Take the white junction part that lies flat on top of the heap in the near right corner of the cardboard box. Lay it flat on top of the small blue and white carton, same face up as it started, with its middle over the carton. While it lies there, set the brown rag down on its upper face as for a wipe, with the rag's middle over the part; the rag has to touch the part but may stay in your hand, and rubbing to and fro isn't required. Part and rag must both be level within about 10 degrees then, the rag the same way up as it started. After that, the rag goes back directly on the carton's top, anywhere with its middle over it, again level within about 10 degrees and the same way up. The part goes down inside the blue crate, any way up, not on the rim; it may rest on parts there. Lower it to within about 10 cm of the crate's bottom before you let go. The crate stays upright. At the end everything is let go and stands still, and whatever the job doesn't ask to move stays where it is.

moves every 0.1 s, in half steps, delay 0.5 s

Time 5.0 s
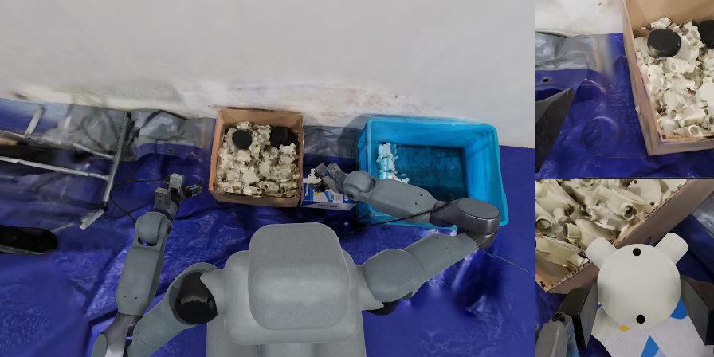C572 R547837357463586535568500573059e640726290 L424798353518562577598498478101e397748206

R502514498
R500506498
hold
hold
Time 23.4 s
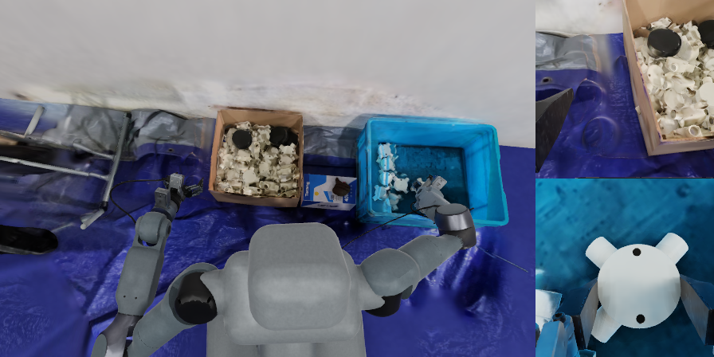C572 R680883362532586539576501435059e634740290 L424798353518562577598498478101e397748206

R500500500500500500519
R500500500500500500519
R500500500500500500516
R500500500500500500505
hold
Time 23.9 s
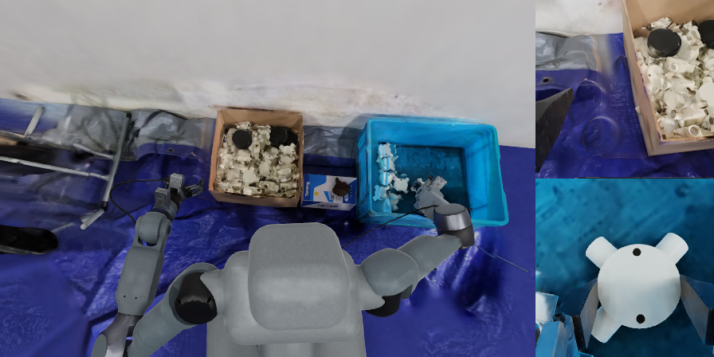C572 R680883362532586539576500435059e633741290 L424798353518562577598498478101e397748206

hold
hold
R496480498500498500500
R492460498500496498500
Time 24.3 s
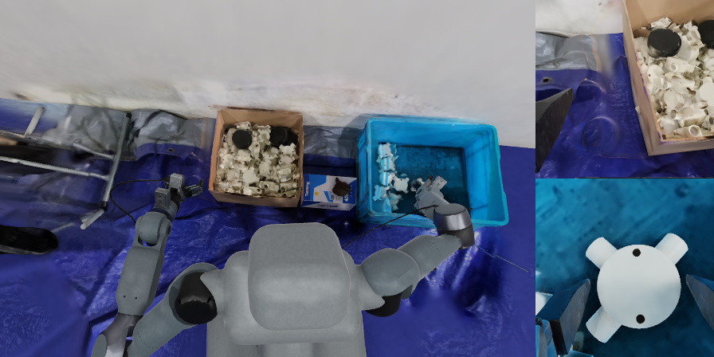C572 R680883362532586539576500435076e634740290 L424798353518562577598498478101e397748206

R488428495502494498500
R476412493502490500500
R472398492504490500500
R466394492504490500500
R462390492504490500500e537426418
R462390492504490500500e529436414
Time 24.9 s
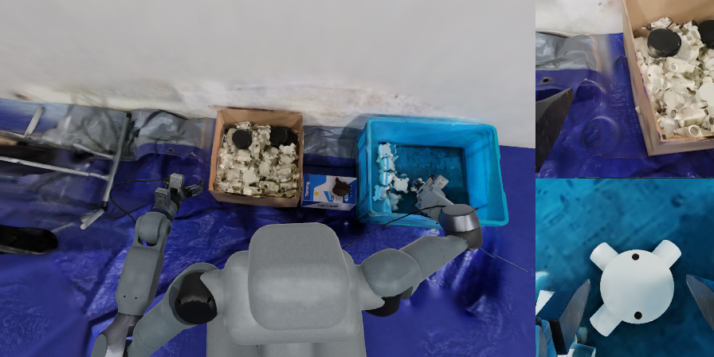C572 R680877361533586540577500437076e637734288 L424798353518562577598498478101e397748206

R464388496506490500500
R464388496504488500500
R468390496504490500500
R470392498506490500500
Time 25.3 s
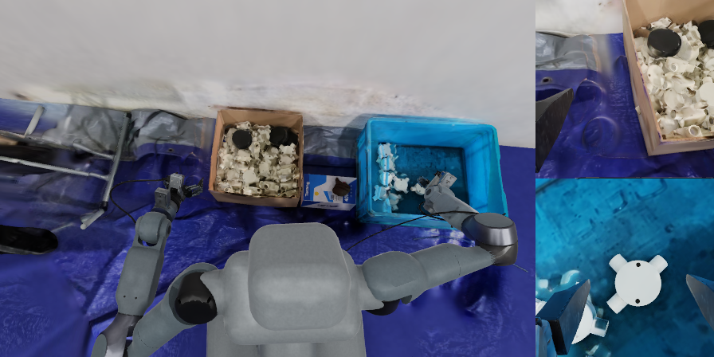C572 R677856359532584543582499442076e647717276 L424798353518562577598498478101e397748206

R476416501504492500500
R482436501504494498500
R488466501
R496488500
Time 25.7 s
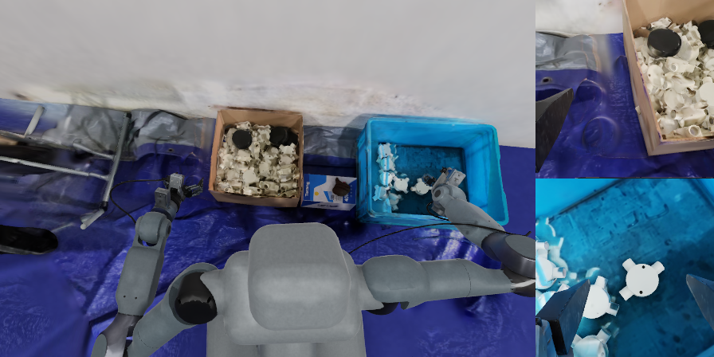C572 R672833357529583547586499448076e651705259 L424798353518562577598498478101e397748206

hold
hold
hold
hold
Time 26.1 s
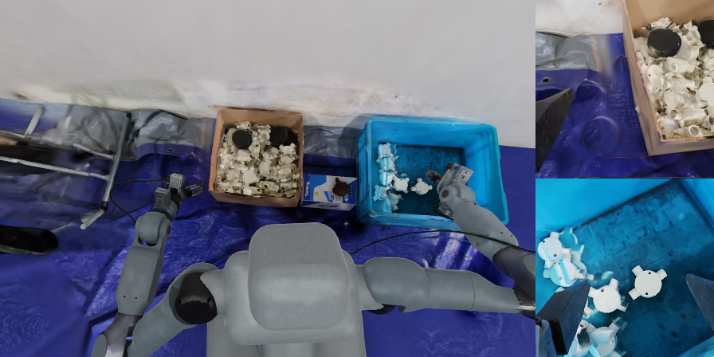C572 R668818357527582551588500453076e651698248 L424798353518562577598498478101e397748206

hold
hold
hold
hold
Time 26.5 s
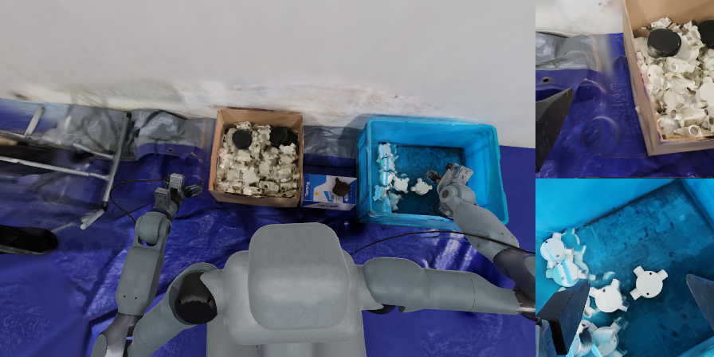C572 R668817357527581551588500453076e651698248 L424798353518562577598498478101e397748206

hold
hold
hold
hold
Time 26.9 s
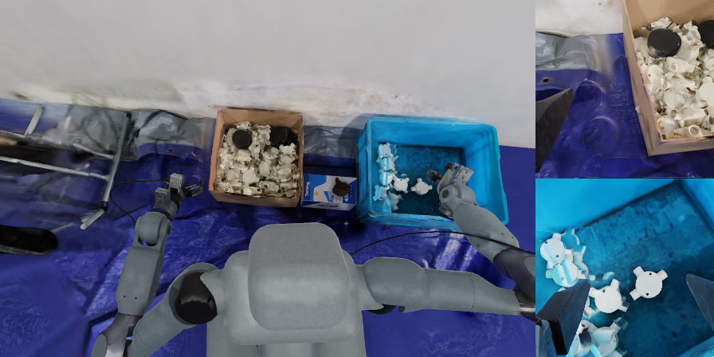C572 R668817357527581551588500453076e651698248 L424798353518562577598498478101e397748206

hold
hold
hold
hold
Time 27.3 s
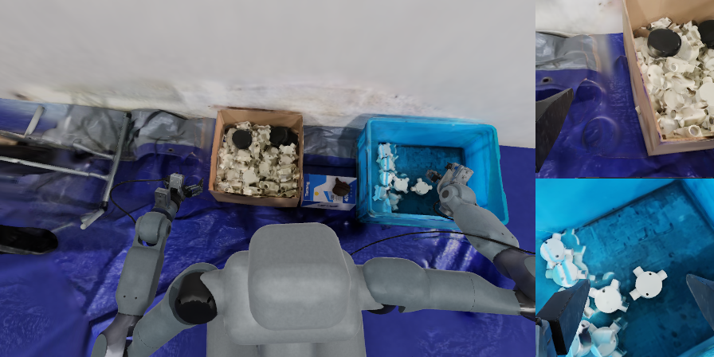C572 R668817357527581551588500453076e651698248 L424798353518562577598498478101e397748206

done
